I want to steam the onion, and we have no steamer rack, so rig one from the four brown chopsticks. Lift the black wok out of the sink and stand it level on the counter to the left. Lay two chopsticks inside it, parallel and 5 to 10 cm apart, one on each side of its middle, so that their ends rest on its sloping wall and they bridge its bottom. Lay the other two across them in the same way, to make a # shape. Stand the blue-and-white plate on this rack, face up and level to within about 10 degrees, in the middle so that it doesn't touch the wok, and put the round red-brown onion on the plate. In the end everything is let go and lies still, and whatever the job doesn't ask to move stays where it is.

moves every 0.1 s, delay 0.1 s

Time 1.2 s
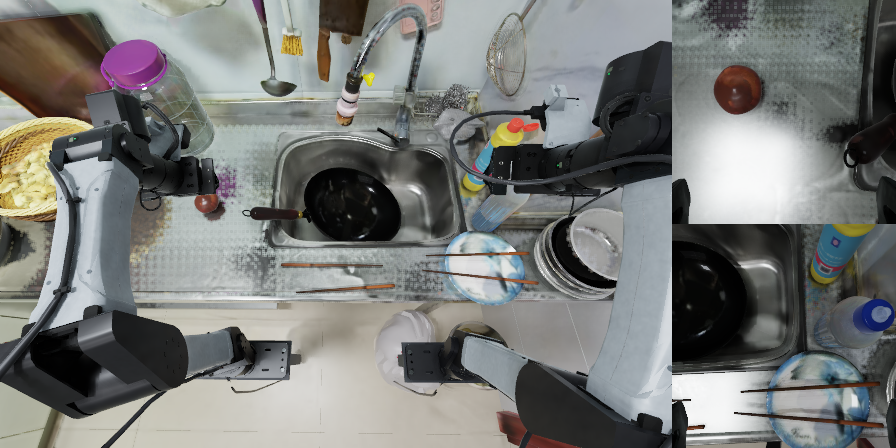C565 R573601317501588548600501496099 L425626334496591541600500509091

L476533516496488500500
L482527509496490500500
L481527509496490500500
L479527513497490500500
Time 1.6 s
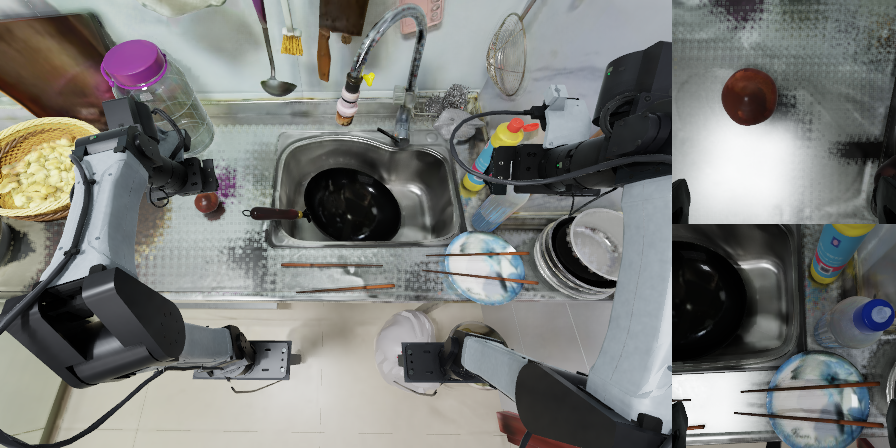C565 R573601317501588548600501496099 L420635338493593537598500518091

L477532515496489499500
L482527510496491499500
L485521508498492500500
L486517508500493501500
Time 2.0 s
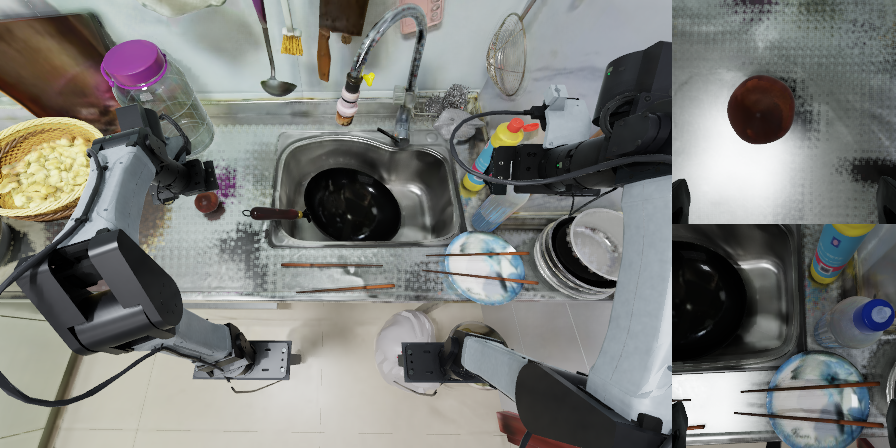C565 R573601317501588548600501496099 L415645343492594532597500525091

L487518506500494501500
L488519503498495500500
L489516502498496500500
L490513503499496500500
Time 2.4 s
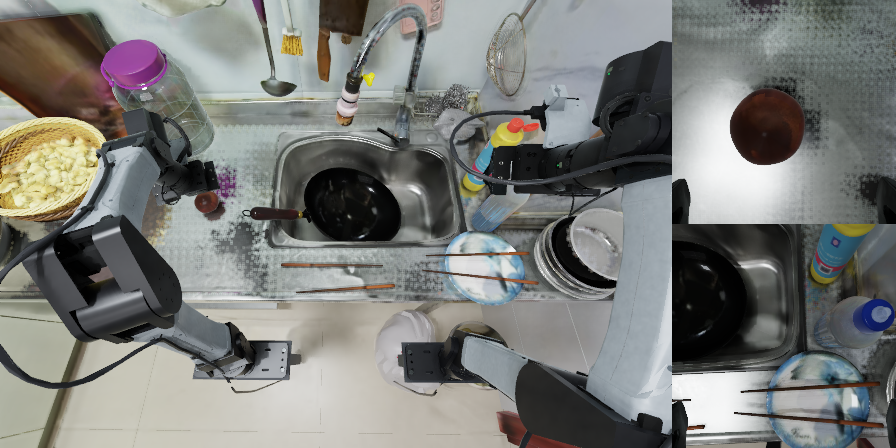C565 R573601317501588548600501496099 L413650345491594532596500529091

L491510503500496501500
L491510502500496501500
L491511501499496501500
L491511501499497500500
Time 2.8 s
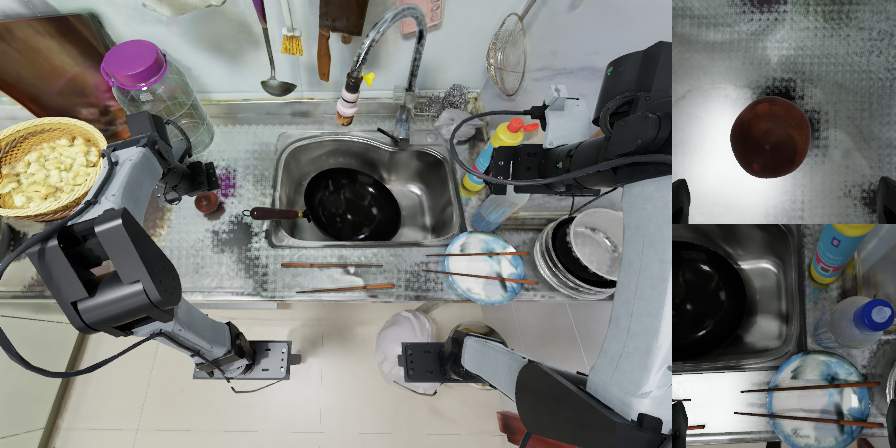C565 R573601317501588548600501496099 L412653347490594531595500531091

L492509501499497500500
L493506500
L494503500
L494502500
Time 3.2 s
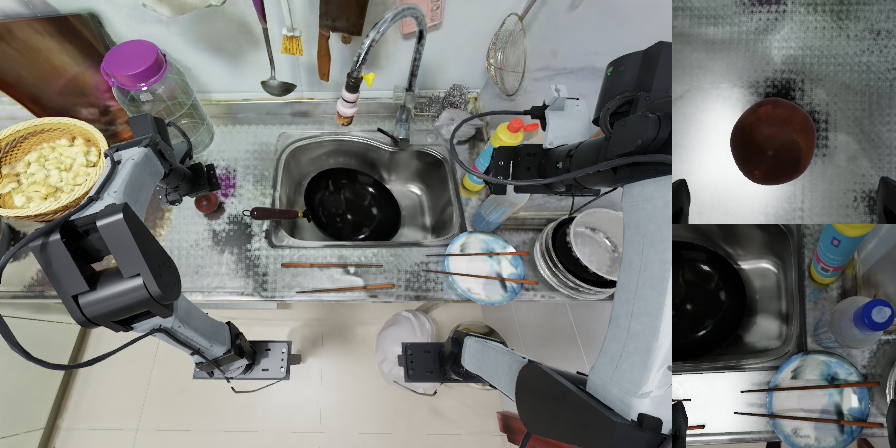C565 R573601317501588548600501496099 L412655347490595530595500532091

L494502500
L494502500
L495502500
L497502500
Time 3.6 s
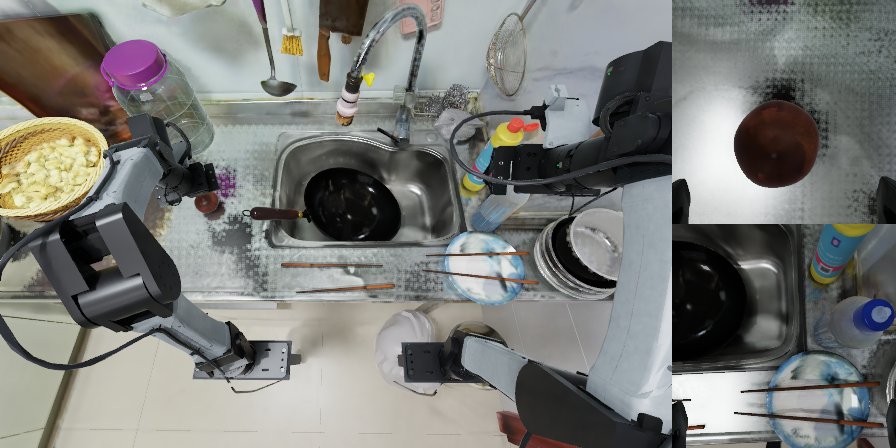C565 R573601317501588548600501496099 L411655347489595530594500533091

hold
hold
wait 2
L499514501
L498525502
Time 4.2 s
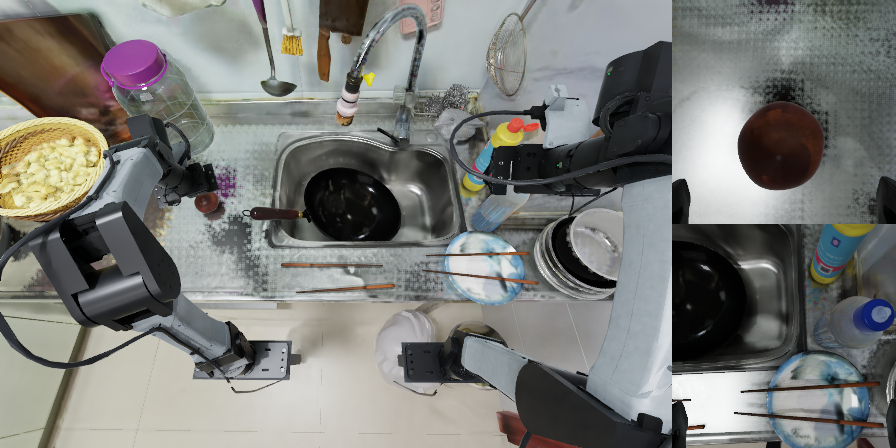C565 R573601317501588548600501496099 L410656348489594531594500534091

L500526499
L501525497
L500519501
L500518501
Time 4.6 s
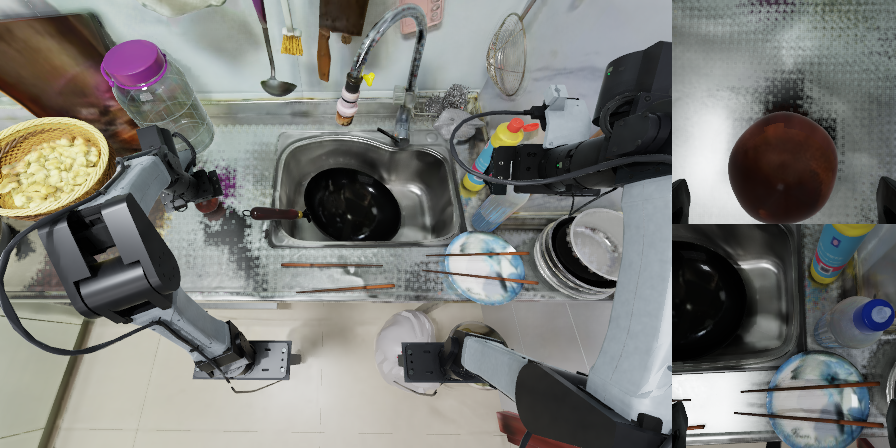C565 R573601317501588548600501496099 L409664348489594531594500534091

L501514499
L501511499
L500509501
L500510501
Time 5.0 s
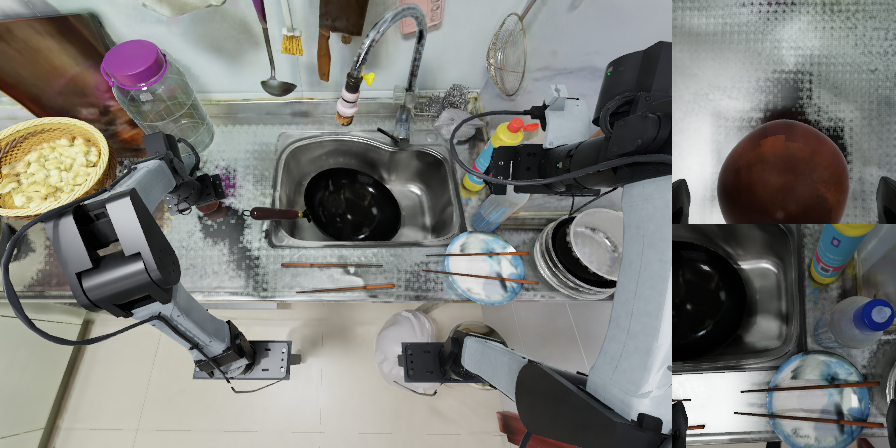C565 R573601317501588548600501496099 L409668349489595531594500534091

L500511500
L500510500
L500510500
L500508500
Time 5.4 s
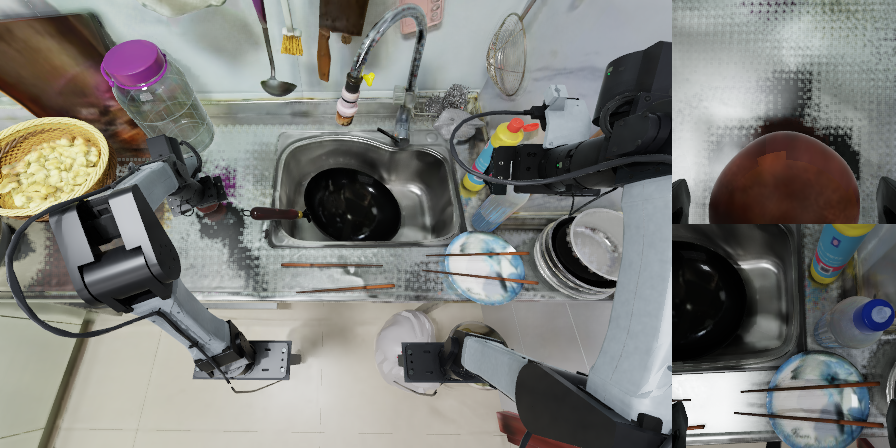C565 R573601317501588548600501496099 L409671349489594531594500534091

L501506499
L501503499
hold
hold
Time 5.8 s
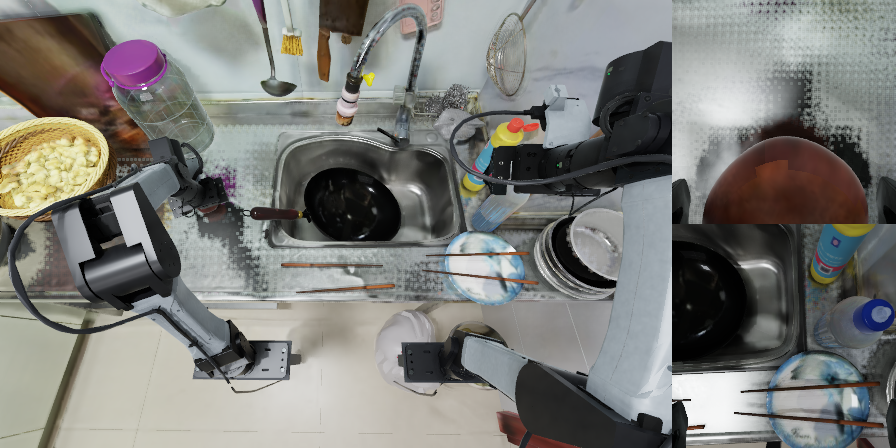C565 R573601317501588548600501496099 L409673349489595530594500534091

L501501500500501500495
L501500500500501500495
L501500500500500500490
L501500500500500500490
L501500500500500500490
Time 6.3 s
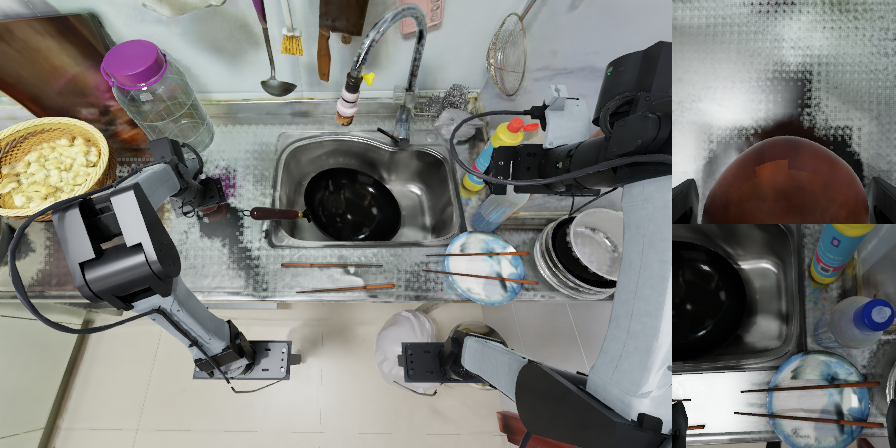C565 R573601317501588548600501496099 L409673349489595530594500534080

L501500500500500500490
L501500500500500500490
L500500500500500500490
L500499500500500500490
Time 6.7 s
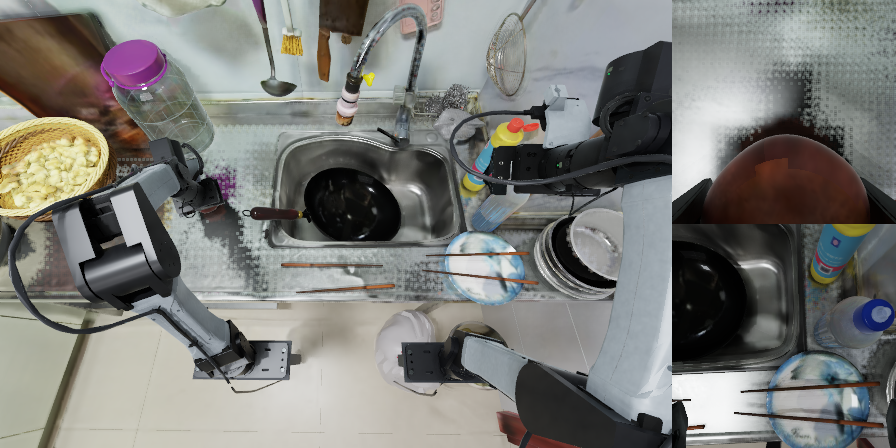C565 R573601317501588548600501496099 L409673349489595530594500534065

L500499500500500500490
L500499500500500500495
L500499500500500500495
L500499500500500500495
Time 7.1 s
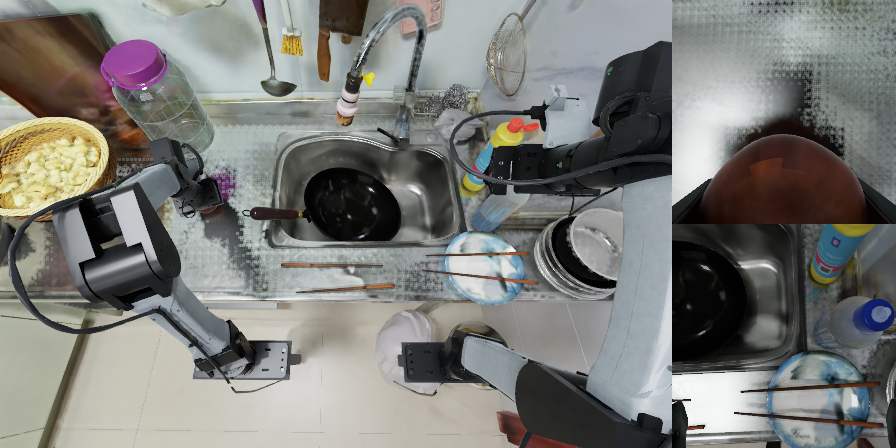C565 R573601317501588548600501496099 L409673349489595530594500534063

L500499500500500500505
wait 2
L501491498
L501482495
L504472484501502501500
L506461477503504501500
L508458473507507503500
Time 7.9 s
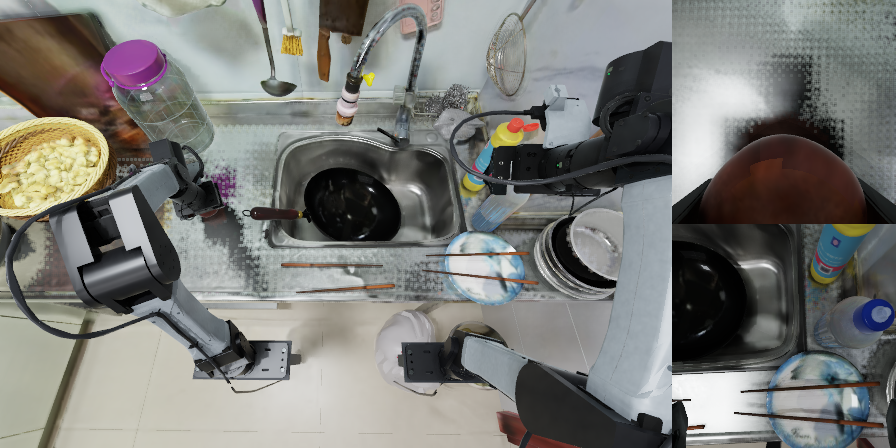C565 R573601317501588548600501496099 L411672344490596526594500534063

L510462470508509503500
L513470468506511502500
L517478467505512501500
L521482468505513501500
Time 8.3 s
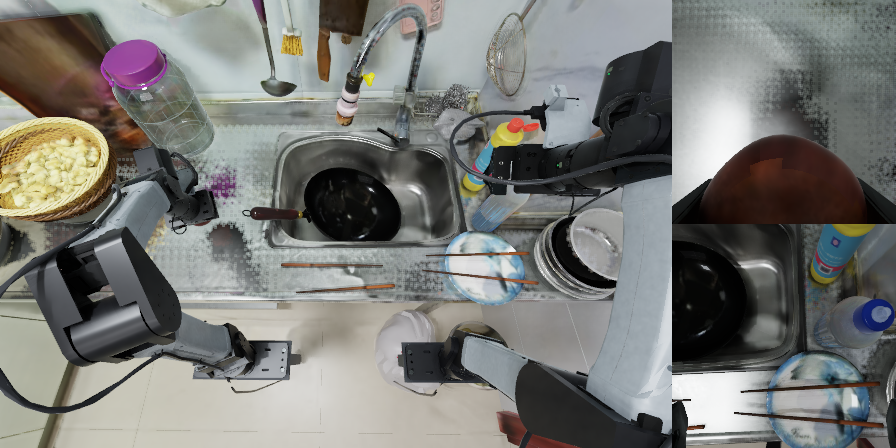C565 R573601317501588548600501496099 L413662333489595530596502528063

L524484467505513501500
L528487469504513501500
L531490471503513500500
L533494473503513500500
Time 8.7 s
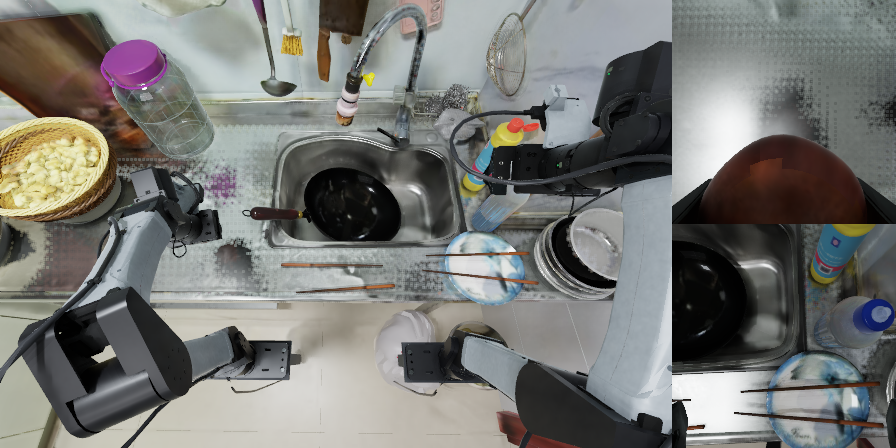C565 R573601317501588548600501496099 L420659320491594533598502519063

L538498477503514499500
L540501479502514499500
L541503480501513498500
L529501487501509499500
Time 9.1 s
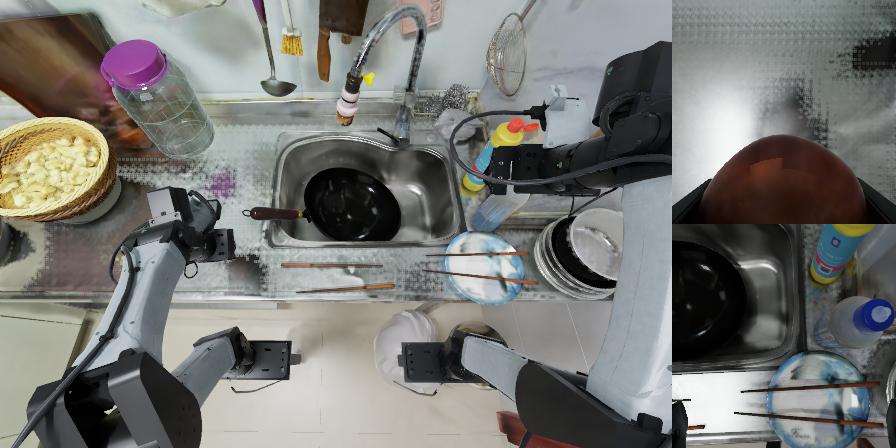C565 R573601317501588548600501496099 L430660310495594533600502507063

L528503488501508499500
L530507488501508499500
L530508486500507499500
L525510489501504499500
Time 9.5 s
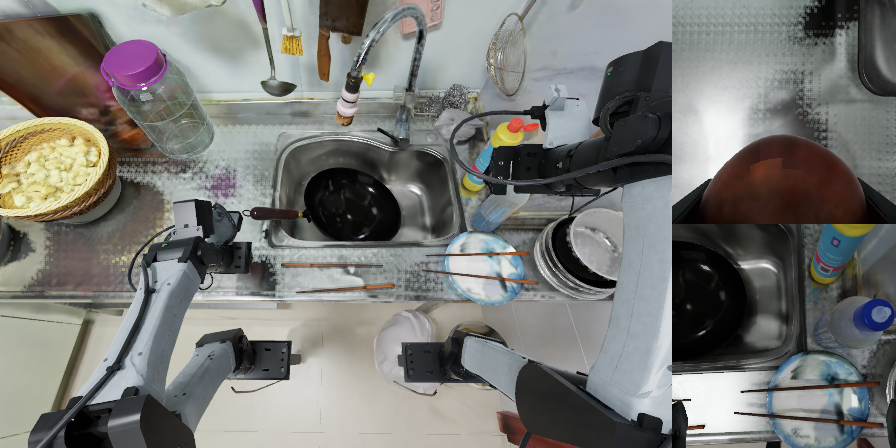C565 R573601317501588548600501496099 L440663305500595532600501496063

L520510492501502499500
L516510494
L512508498
L509507500
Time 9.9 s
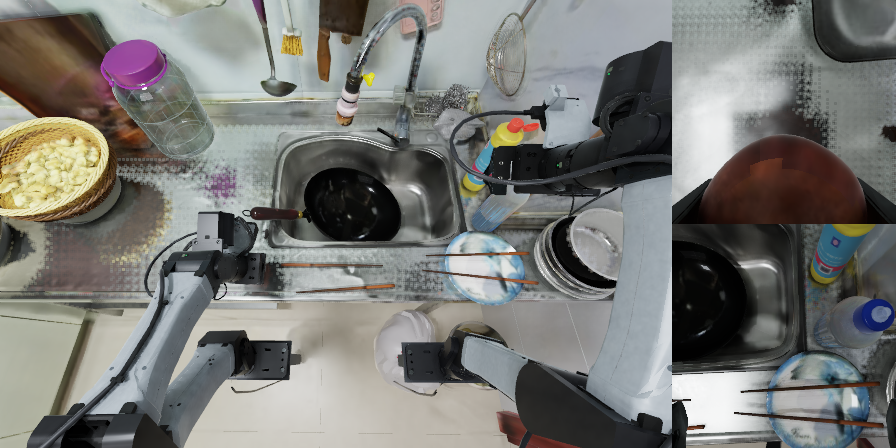C565 R573601317501588548600501496099 L446668301502595530600500492063

L507506501
L505505501
L504505501
L504505501
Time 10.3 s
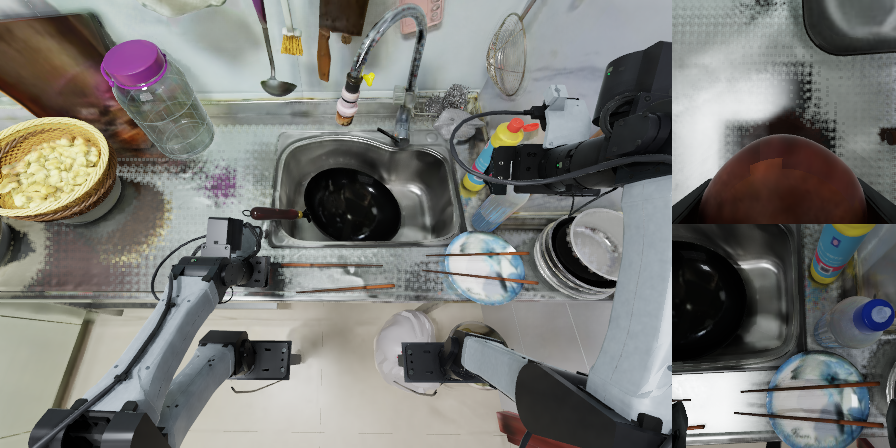C565 R573601317501588548600501496099 L448671300502595531600500493063

L504506502
L503504502
L502502502
L502500502
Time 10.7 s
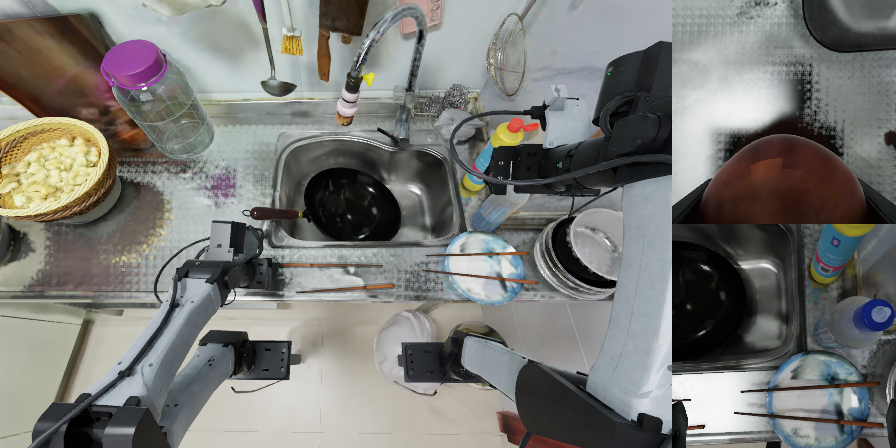C565 R573601317501588548600501496099 L448673300502595531600500493063

L502499503
L502498502
L503498502
L502499502
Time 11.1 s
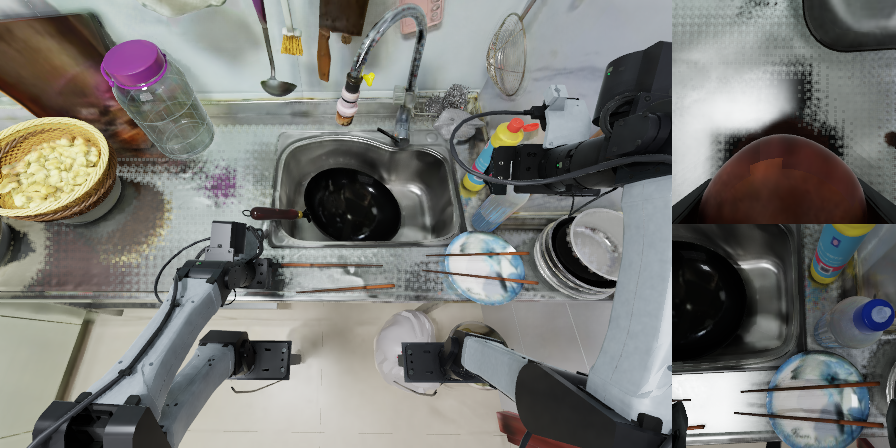C565 R573601317501588548600501496099 L449673300502595531600500493063

L501499502
hold
hold
hold
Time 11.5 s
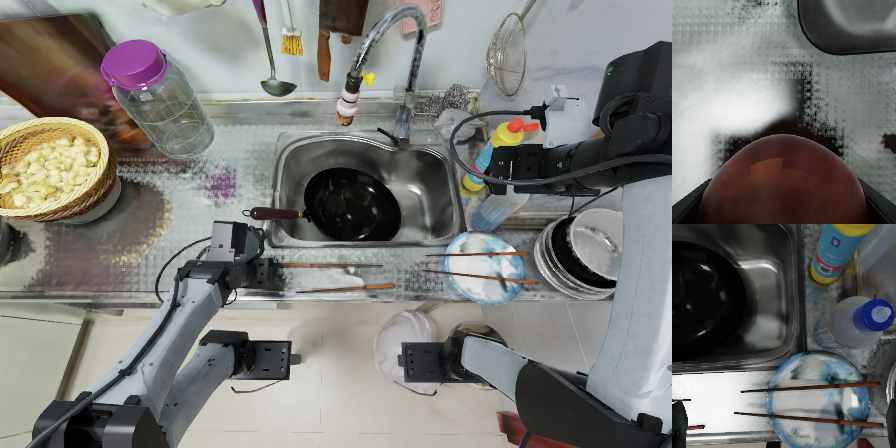C565 R573601317501588548600501496099 L449673300502595532600500493063

L501499501501501500524
L501499500500501500524
L500500500500501500514
hold
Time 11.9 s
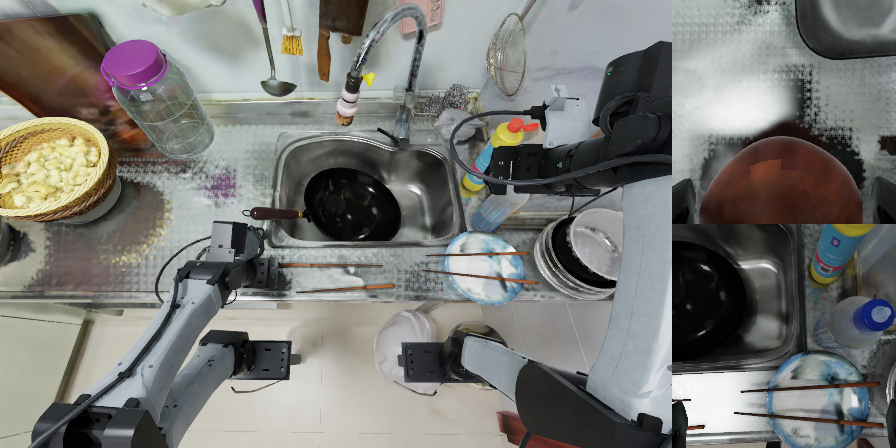C565 R573601317501588548600501496099 L449673301502594533600500492086

hold
hold
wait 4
L501488498
L501475498
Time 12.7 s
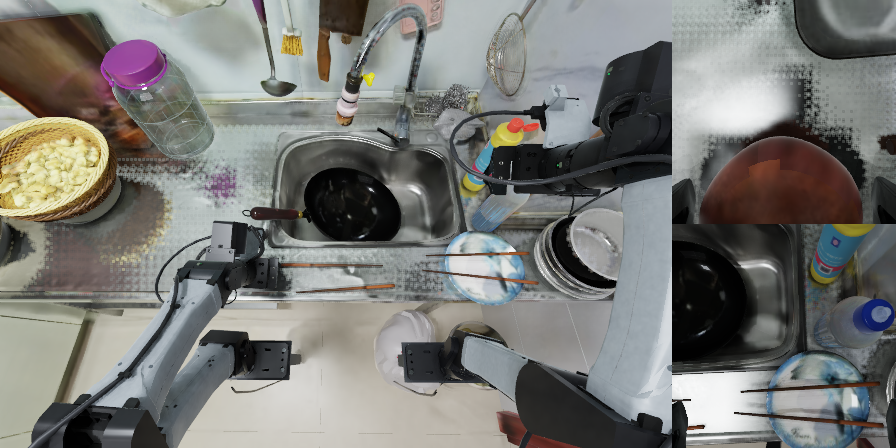C565 R573601317501588548600501496099 L449673300502595532600501492086

L501460507502504500500
L502448521507509500500
L505451526507516500500
L506456527506521500500
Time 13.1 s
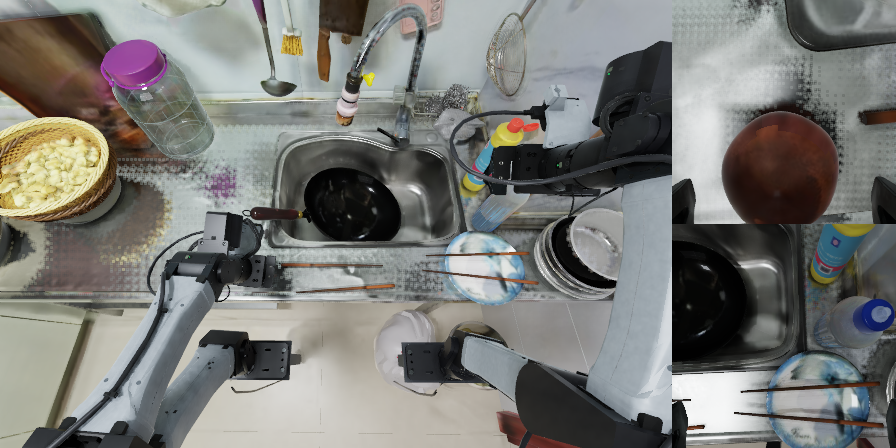C565 R573601317501588548600501496099 L449663300503595530599502486086

L511463528503524501500
L515467528502526502500
L520471530501528502500
L524473530500528503500
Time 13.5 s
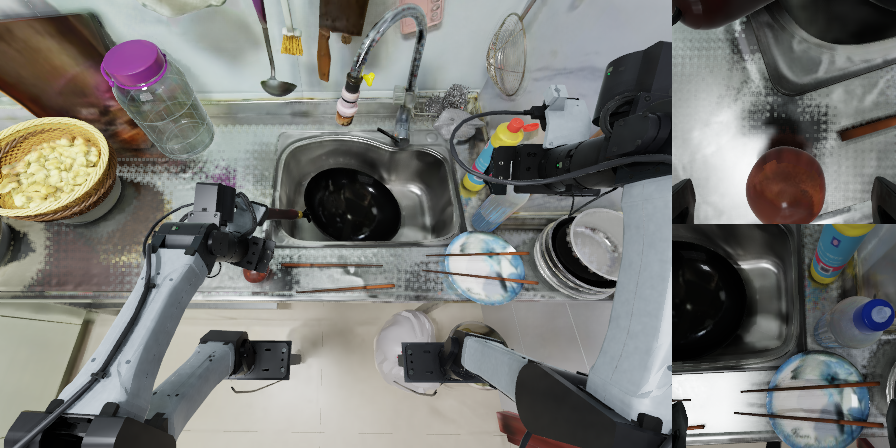C565 R573601317501588548600501496099 L452653308508595530594503465086

L527478531498529504500
L527481532497528504500
L523486533496526505500
L520488534495525505500
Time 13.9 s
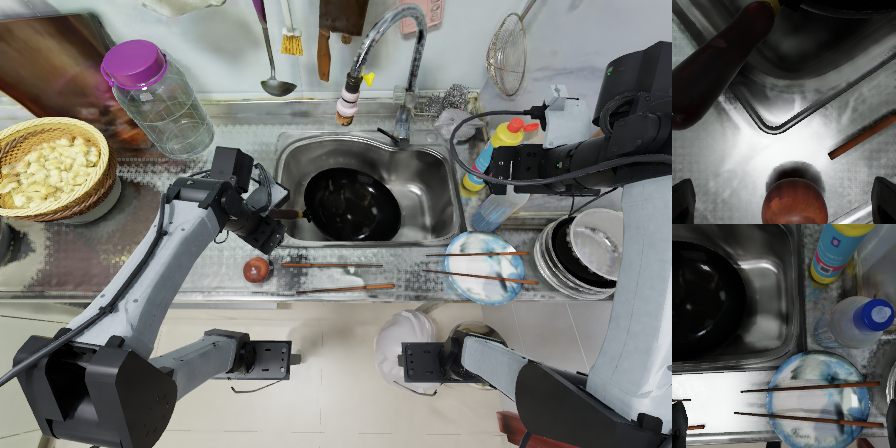C565 R573601317501588548600501496099 L459648317510597521580505440086

L515492536495525506500
L511494538495526506500
L507497536494525506500
L505498532495523506500
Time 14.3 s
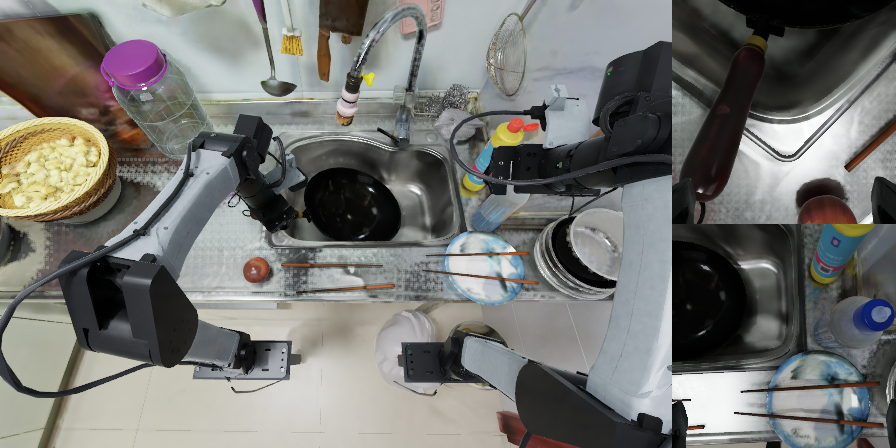C565 R573601317501588548600501496099 L464647327509599509562502422086

L504499527497520505500
L503500522498515504500
L503502518499511503500
L503503515500507502500
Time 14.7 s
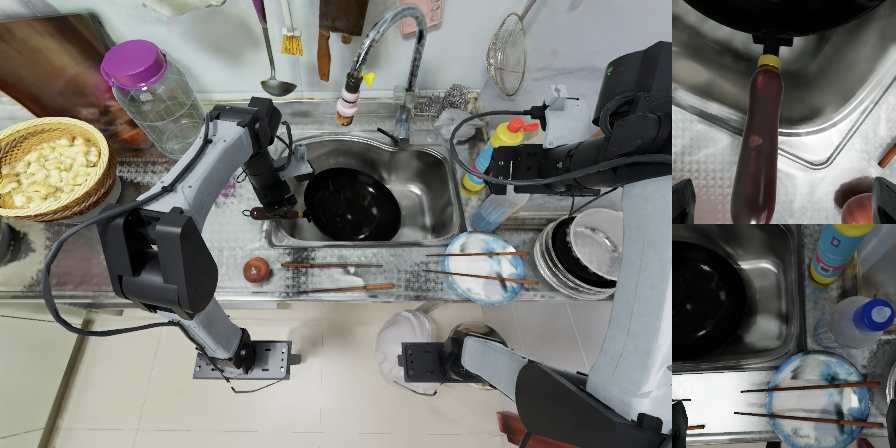C565 R573601317501588548600501496099 L464649335505600503547500412086

L503502512500505502500
L503501512500505502500
L504501512500504501500
L503502511500504501500
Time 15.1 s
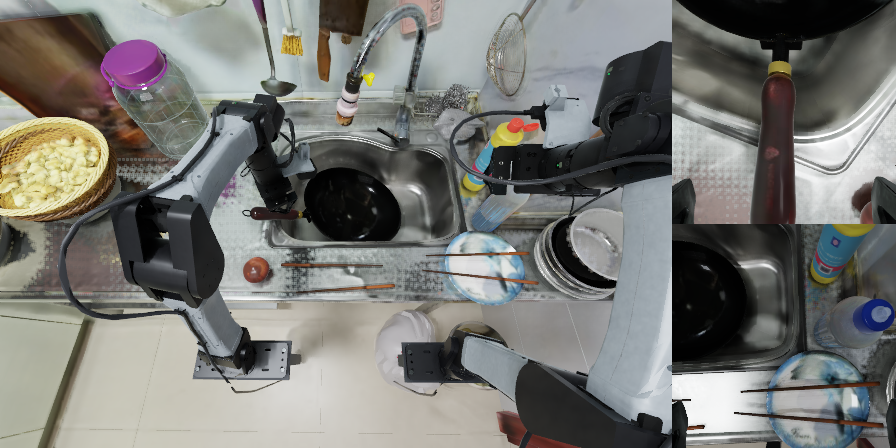C565 R573601317501588548600501496099 L465650338503600502543500410086

L503501510499503501500
L503499507
L503498506
L503498504
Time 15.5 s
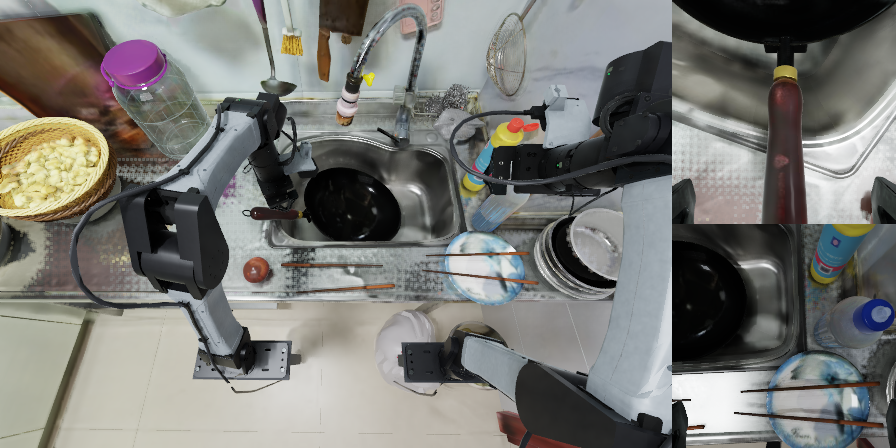C565 R573601317501588548600501496099 L465652340503600500541499409086

L503498504
L503498504
L503498504
L502498503
L501499501
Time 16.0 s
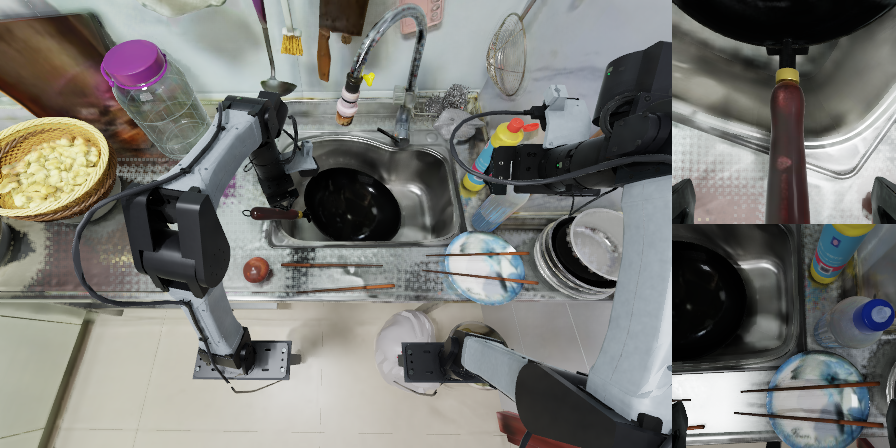C565 R573601317501588548600501496099 L465651341503600500540499408086

hold
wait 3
L501515500500501500495
L501530499500501500495
L500531495499501500490
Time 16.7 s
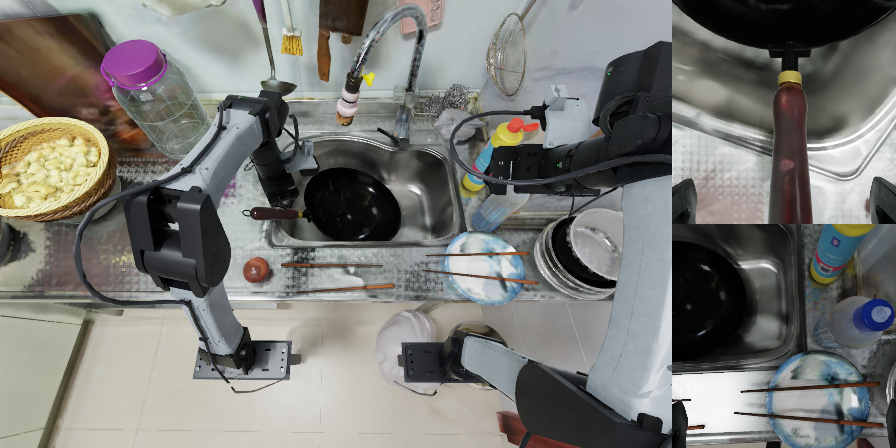C565 R573601317501588548600501496099 L466652342503600502540501408083

L499537489496501501490
L500539492498501500490
L500542491497501500490
L500539489496500500490
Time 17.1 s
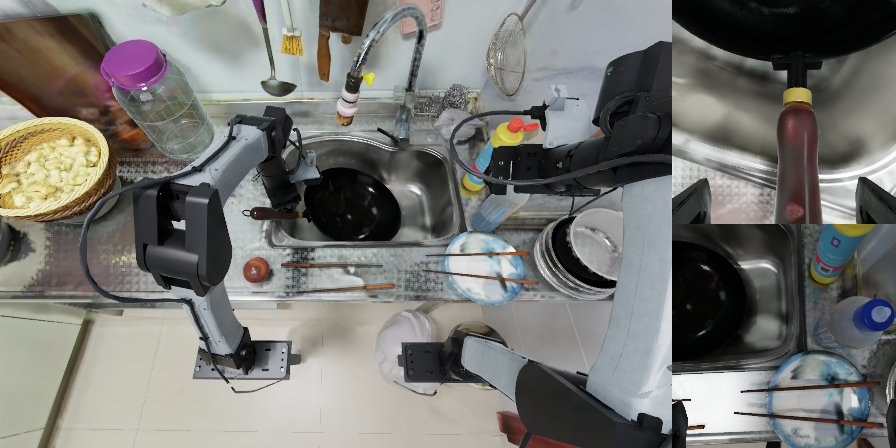C565 R573601317501588548600501496099 L466662342503600503539502408069

L500533490497500500490
L500526491498500500490
L500519491497500500492
L500517491497500500495
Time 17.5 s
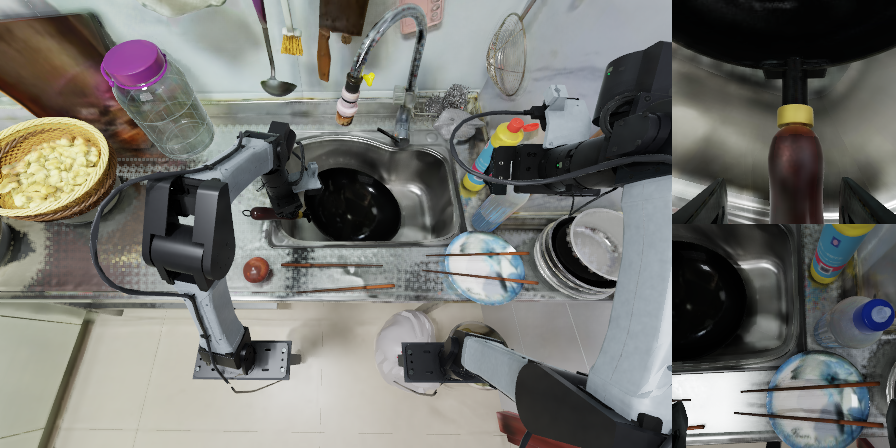C565 R573601317501588548600501496099 L466671342503600503538501408054

L500517493
L499517492
L499517492
L499517492
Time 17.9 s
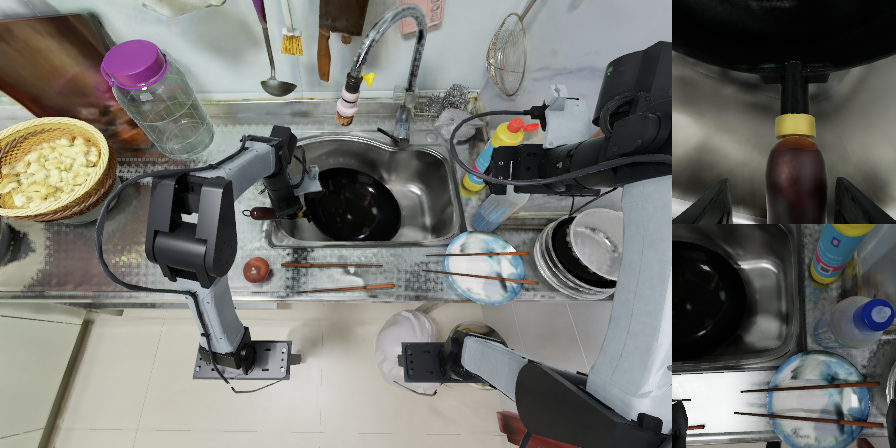C565 R573601317501588548600501496099 L467674342503600502538501408050

L499517492
L499515491
L499512491
L499509492
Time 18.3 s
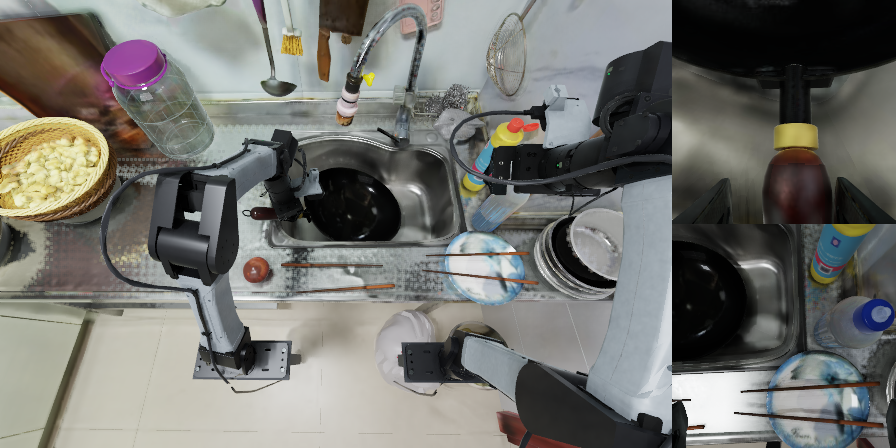C565 R573601317501588548600501496099 L467677341503600502538501408050

L500508492
L499508492
L499508492
L500506494
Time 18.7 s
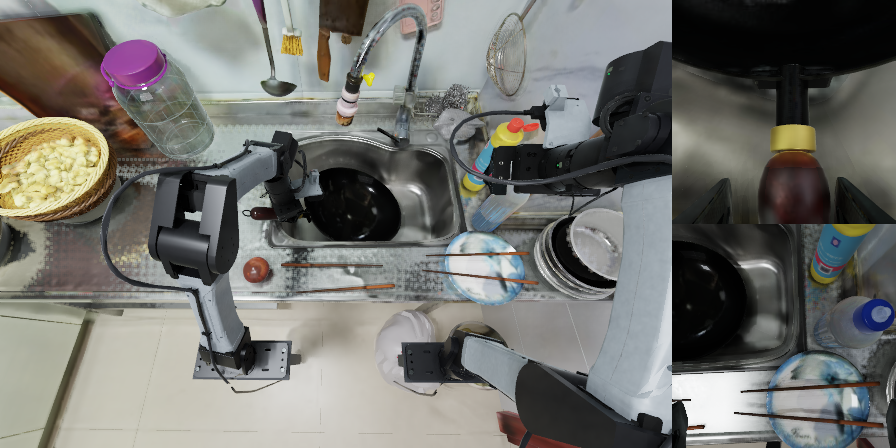C565 R573601317501588548600501496099 L466678341503600501538500408050

L500503497
L500501498
hold
hold
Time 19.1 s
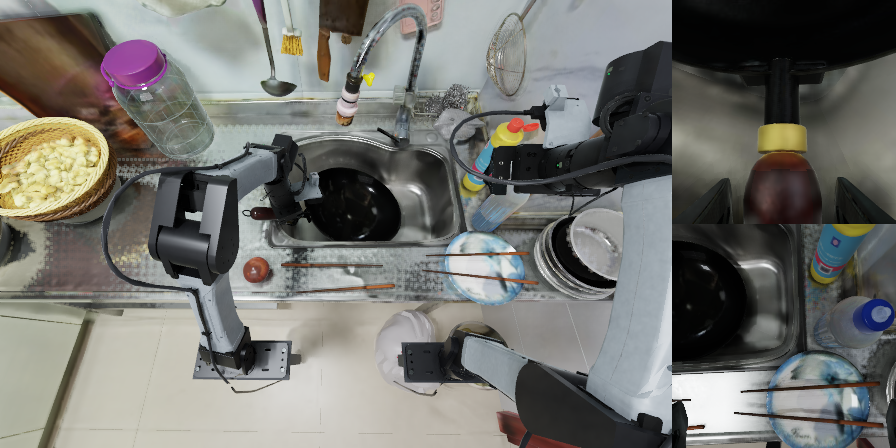C565 R573601317501588548600501496099 L466679339502600500538499408050

hold
hold
L501499501500500500460
L501499500500500500460
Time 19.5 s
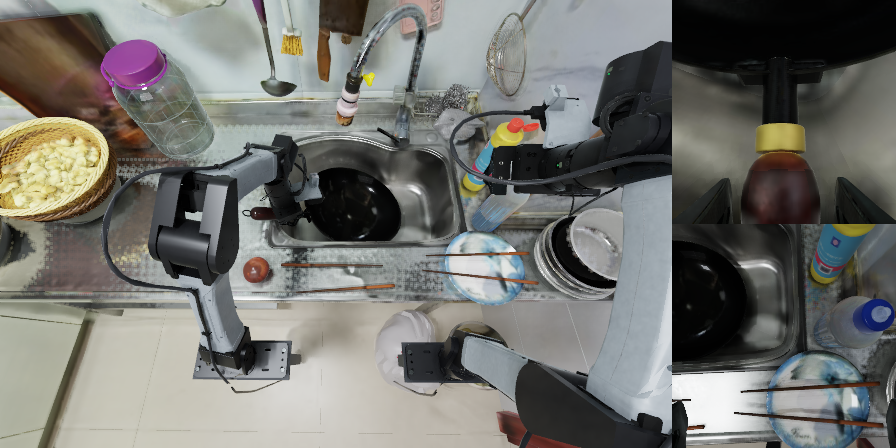C565 R573601317501588548600501496099 L466679339502600500538499408041

L501499501500500500469
L501499501500500500469
L501499501500500500469
hold
